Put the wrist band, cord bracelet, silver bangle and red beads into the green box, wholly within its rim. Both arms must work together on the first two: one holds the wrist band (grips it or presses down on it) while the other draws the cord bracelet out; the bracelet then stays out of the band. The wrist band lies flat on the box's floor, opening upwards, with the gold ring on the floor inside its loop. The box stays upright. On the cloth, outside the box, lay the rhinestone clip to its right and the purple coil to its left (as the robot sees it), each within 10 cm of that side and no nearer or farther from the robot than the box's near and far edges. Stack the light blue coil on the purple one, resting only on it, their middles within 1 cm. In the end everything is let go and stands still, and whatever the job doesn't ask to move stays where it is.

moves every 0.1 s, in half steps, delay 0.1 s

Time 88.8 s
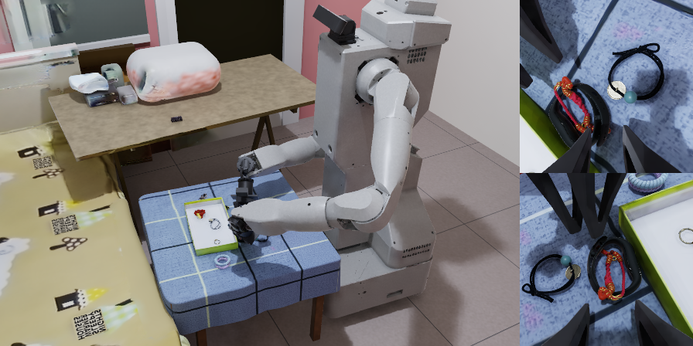C534 R486814629497565424401507509036e578789729 L489815611509583555578529444025e580734542

hold
L507506498
L503504497
hold
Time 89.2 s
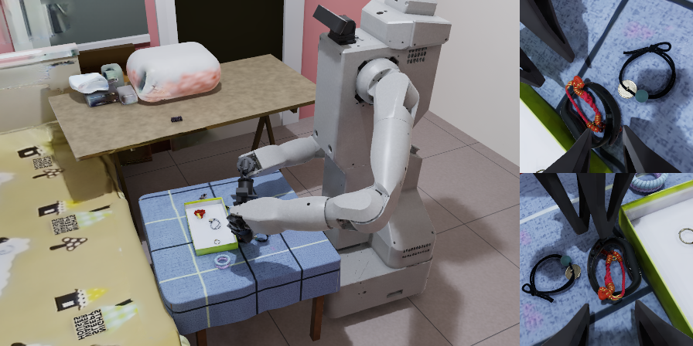C534 R486814629497565424401507509036e578789729 L488814611508583556578530445025e580735543

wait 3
L506502502
L509506503
R501508492500498500500 L513512507
R502516484500496500500 L514516509
R501518479501496498500e478500501 L509518512
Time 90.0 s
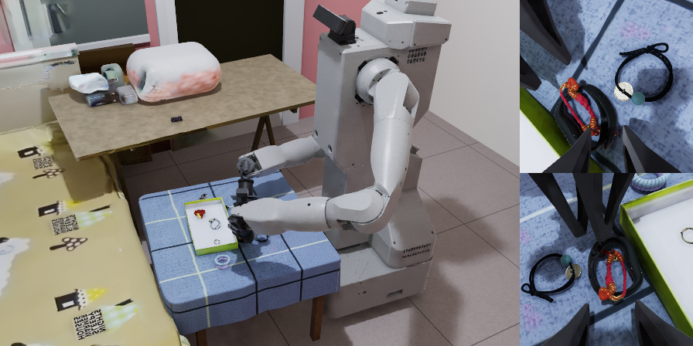C534 R486816628498565424401507508036e578789728 L490816612508583555578529444025e581736543

R499514480500496500500e478500503 L505520515
R495510485 L503518516
R492512493 L501516515
R495510496 L500510511
